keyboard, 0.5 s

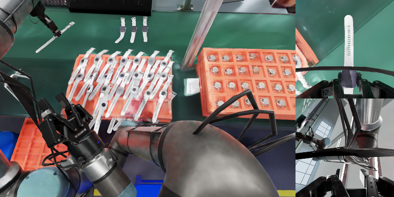R -233 338 138, -54 -43 72, -19 -77 -61, 48. L -490 601 633, 18 98 -9, -73 20 65, 35. Camera 710, -1 92 39, 100 1 0

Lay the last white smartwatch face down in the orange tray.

L> d41 r53 s66 k4 e2 l9 x34
